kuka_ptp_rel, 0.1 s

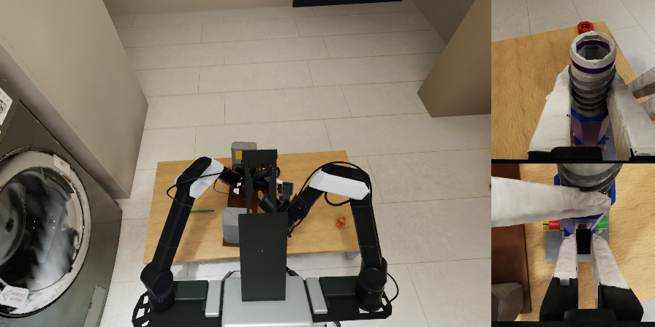R joints 64 107 -45 -12 -63 51, 276 -95 457, 67 -14 -73, -19 -98 2, 12. L joints -41 124 -82 -13 -49 55, 317 -102 492, -21 -95 -22, -97 22 -3, 30. Camera -189 39 1439, 56 1 -83, -3 -100 -3

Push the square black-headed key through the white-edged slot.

R: PTP_REL {A1 0.00, A2 -0.02, A3 0.09, A4 -0.06, A5 0.00, A6 0.01}
R: GRIP(0.0)
L: GRIP(0.0)
